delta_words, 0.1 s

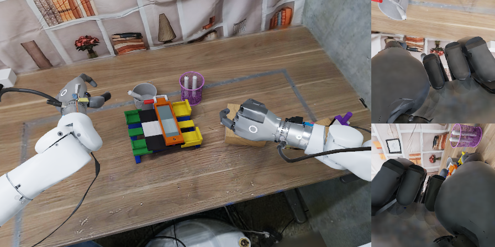R 141 665 479, -17 49 86, 92 39 -4, 34, tips -36 -147 228, -31 -188 228, -10 -145 131, 11 -149 125, 27 -153 115. L -248 641 543, 31 76 58, -83 -9 56, 38, tips -31 141 236, -30 187 236, -4 146 139, 19 148 135, 33 153 123. Camera 875, 0 83 55, 100 0 0

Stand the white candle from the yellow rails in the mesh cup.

done
